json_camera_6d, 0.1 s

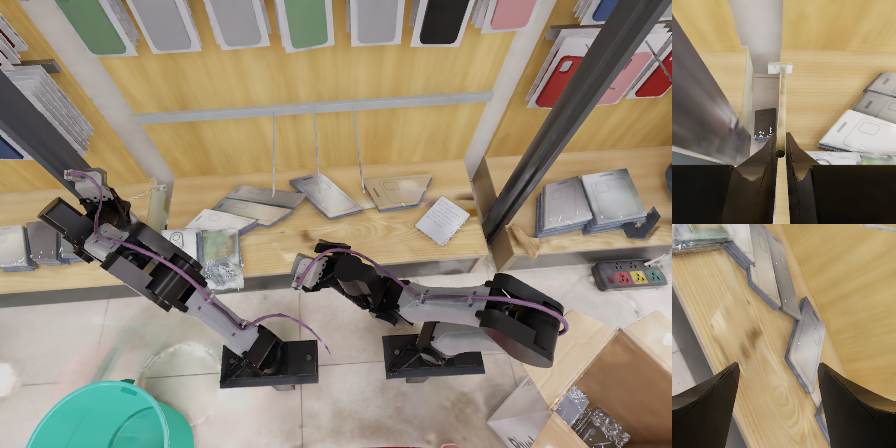R -45 70 948, -70 -41 58, 35 -91 -22, 59. L -533 -51 1024, -5 -63 78, 99 -10 -1, 6. Camera 1282, -2 -48 -88
{"right": {"position": [-0.045, 0.070, 0.948], "rotation": [-0.620, -0.048, -0.783, 0.346, -0.913, -0.218], "gripper": 0.059}, "left": {"position": [-0.533, -0.051, 1.024], "rotation": [-0.091, -0.771, -0.630, 0.994, -0.105, -0.015], "gripper": 0.006}}

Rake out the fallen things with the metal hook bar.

{"right": {"position": [-0.046, 0.070, 0.943], "rotation": [-0.600, -0.100, -0.794, 0.395, -0.899, -0.186], "gripper": 0.059}, "left": {"position": [-0.551, -0.034, 1.042], "rotation": [-0.077, -0.788, -0.611, 0.992, -0.121, 0.030], "gripper": 0.000}}
